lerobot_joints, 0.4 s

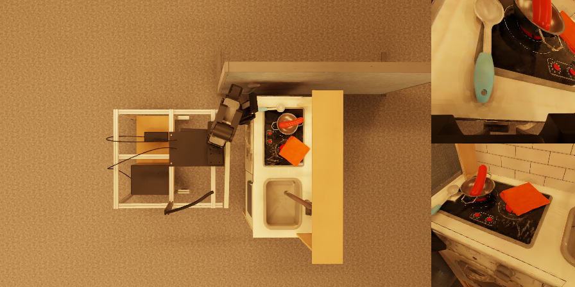R joints 69 97 23 -14 50 55, 156 109 -46, 72 -26 -64, 5 -91 41, 38. Camera -57 16 2009, 3 -1 -100, 100 0 3
{"j1.pos": 69.0, "j2.pos": 97.0, "j3.pos": 22.6, "j4.pos": -13.9, "j5.pos": 49.9, "j6.pos": 55.1, "grip.pos": 51}

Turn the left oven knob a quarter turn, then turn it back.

{"j1.pos": 68.4, "j2.pos": 99.6, "j3.pos": 20.8, "j4.pos": -10.7, "j5.pos": 50.5, "j6.pos": 54.8, "grip.pos": 50}
